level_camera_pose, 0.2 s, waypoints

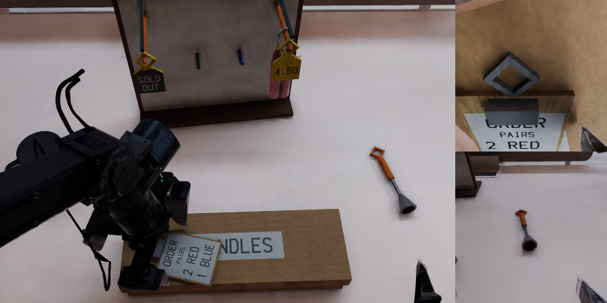R 296 606 231, -5 25 97, 100 3 4, 89. L -88 650 280, 25 97 -6, 22 0 98, 89. Camera 721, -1 82 58, 100 1 0
R574652308495525597600503504089 L478662320525597494522500598089

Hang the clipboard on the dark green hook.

L478663320525597494522500598089
